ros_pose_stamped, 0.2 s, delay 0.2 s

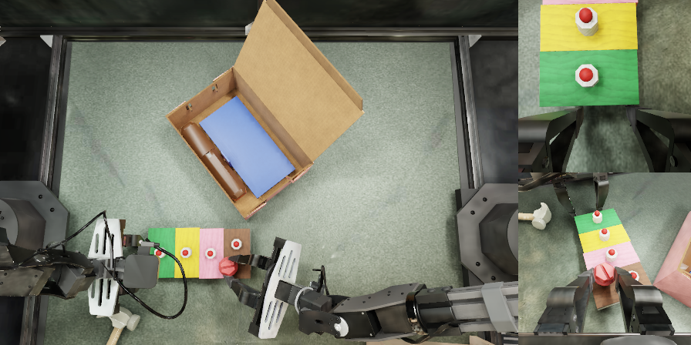R -57 52 74, 23 75 -62, 96 -28 1, 24. L -47 220 25, 0 -38 -93, -100 0 0, 42. Camera -1 2 712, 18 1 -98, 1 -100 0
right_pose: {position: {x: -0.0566, y: 0.0516, z: 0.0739}, orientation: {x: -0.721, y: -0.541, z: -0.350, w: 0.255}}
right_gripper: {position: 0.0239}
left_pose: {position: {x: -0.0466, y: 0.2199, z: 0.0246}, orientation: {x: 0.695, y: -0.693, z: 0.136, w: 0.136}}
left_gripper: {position: 0.0423}

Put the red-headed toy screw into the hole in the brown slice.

right_pose: {position: {x: -0.0571, y: 0.0528, z: 0.0649}, orientation: {x: -0.721, y: -0.543, z: -0.350, w: 0.250}}
right_gripper: {position: 0.0000}
left_pose: {position: {x: -0.0467, y: 0.2200, z: 0.0244}, orientation: {x: 0.694, y: -0.693, z: 0.136, w: 0.136}}
left_gripper: {position: 0.0422}
